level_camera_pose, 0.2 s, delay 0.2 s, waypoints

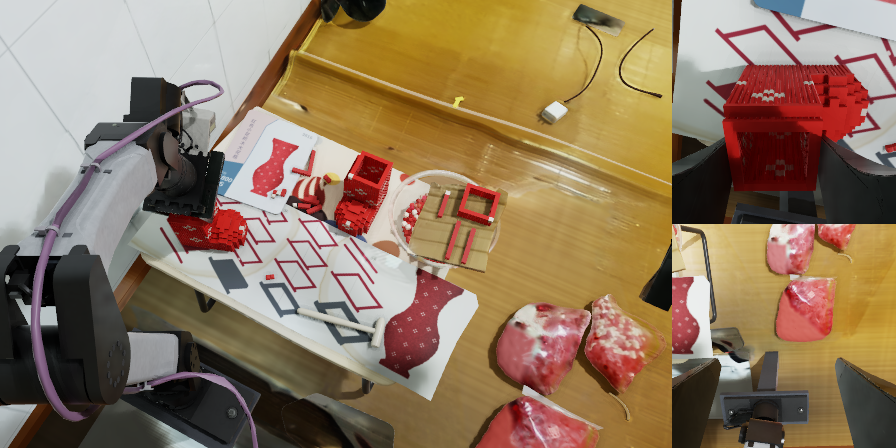R 362 488 155, 24 86 45, 89 0 -46, 87. L -216 722 382, 5 94 34, 99 0 -15, 55. Camera 800, 1 89 45, 100 -1 0
R590622289524586545589500454087 L446680345505594534599500485055

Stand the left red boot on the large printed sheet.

L446681345505594534599500485087
